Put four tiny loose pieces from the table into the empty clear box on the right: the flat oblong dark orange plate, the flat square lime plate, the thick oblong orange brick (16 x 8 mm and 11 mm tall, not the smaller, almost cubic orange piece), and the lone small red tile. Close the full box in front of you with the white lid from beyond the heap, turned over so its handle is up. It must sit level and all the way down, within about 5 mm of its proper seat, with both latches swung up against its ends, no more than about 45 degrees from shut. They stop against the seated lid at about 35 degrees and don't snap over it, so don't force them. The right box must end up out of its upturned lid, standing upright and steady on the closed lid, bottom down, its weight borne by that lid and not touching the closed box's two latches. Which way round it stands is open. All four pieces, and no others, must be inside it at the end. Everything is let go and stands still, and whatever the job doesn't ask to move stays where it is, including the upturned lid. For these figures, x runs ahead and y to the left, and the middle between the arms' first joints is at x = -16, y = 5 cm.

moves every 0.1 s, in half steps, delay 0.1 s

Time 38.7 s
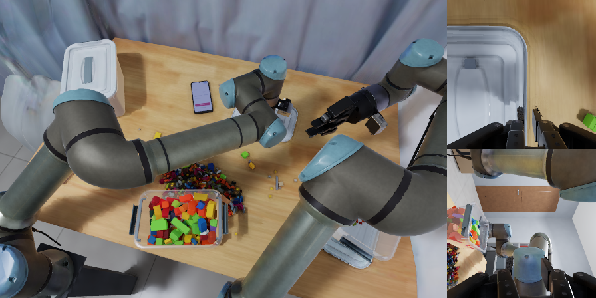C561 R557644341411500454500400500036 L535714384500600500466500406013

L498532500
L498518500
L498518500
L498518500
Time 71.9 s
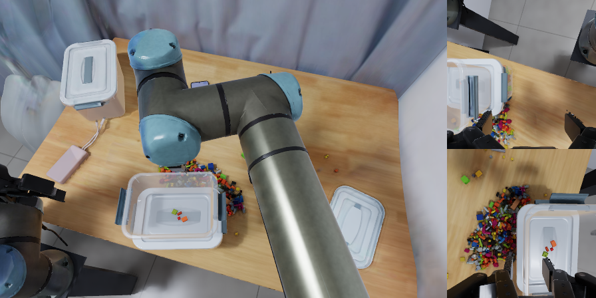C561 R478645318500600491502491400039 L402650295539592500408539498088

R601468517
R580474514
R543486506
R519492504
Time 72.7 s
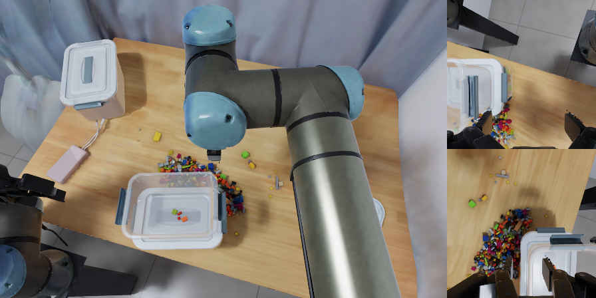C561 R495639321500600491502491400039 L402650295539592500408539498088

hold
hold
hold
hold
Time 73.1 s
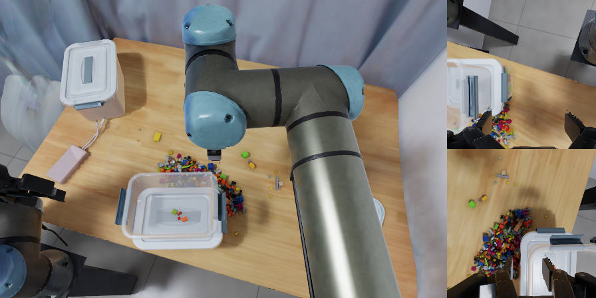C561 R496639321500600491502491400039 L402650295539592500408539498088

hold
hold
hold
hold
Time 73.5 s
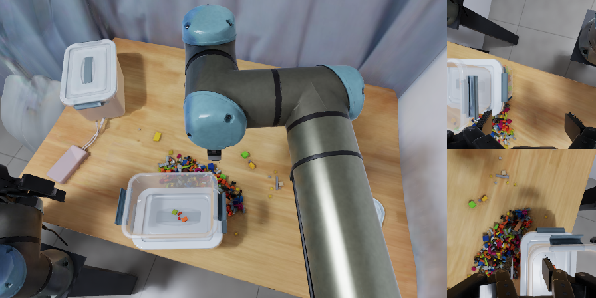C561 R496639321500600491502491400039 L402650295539592500408539498088

done
